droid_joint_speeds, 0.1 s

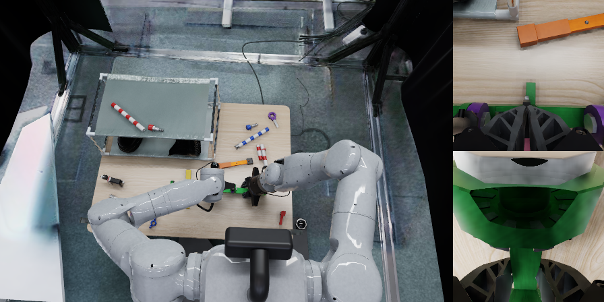R joints 0 -78 -62 -89 -99 1 -7, 341 12 25, 1 48 -88, -100 2 0, 22. L joints 51 -46 -13 -108 -115 20 72, 349 115 52, 28 -1 -96, 0 -100 1, 0. Camera -23 53 1304, 38 2 -92, 5 -100 0

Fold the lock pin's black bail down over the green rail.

[0.00, 0.00, 0.00, 0.00, 0.00, 0.00, 0.00, 0.88, -0.01, 0.00, 0.01, 0.00, 0.00, -0.01, 0.00, 1.00]
